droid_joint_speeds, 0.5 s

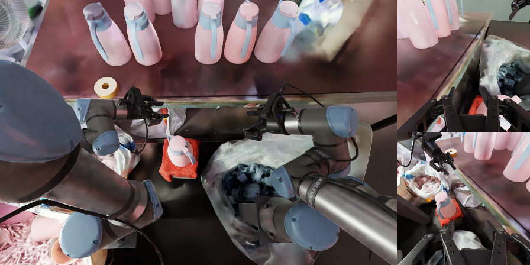R joints -64 -75 -156 -3 111 -26, 345 -183 124, 36 57 -74, 84 -54 0, 70. L joints -64 -103 -146 -24 38 94, 443 135 41, 30 -75 -59, -92 -38 1, 61. Camera 75 0 750, 34 -2 -94, -3 -100 1

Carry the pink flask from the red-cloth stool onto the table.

[0.06, -1.56, 0.16, 1.23, 0.48, -0.58, 0.27, 0.44, -0.47, 0.16, -0.73, 0.29, 1.33, 0.30]
